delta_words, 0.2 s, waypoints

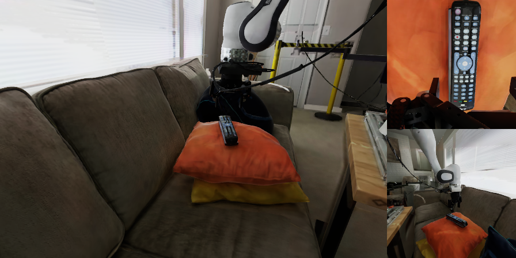R 138 241 778, -1 100 5, -100 -1 -4, 88. Camera 549, 1 39 92, 100 -2 0

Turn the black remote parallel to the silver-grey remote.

R right 3 up 6 cw 1 tipright 1 close 1
